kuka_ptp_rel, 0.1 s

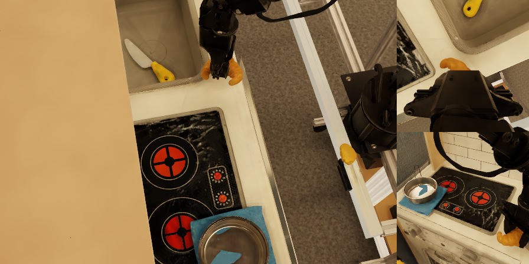R joints -30 7 34 2 49 -7, 227 -133 59, 0 1 -100, -42 -91 -1, 30. Camera 333 262 700, -7 -40 -91, -99 17 0

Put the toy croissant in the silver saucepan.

PTP_REL {A1 1.87, A2 -1.58, A3 0.62, A4 -0.04, A5 1.09, A6 2.35}
GRIP(0.0)
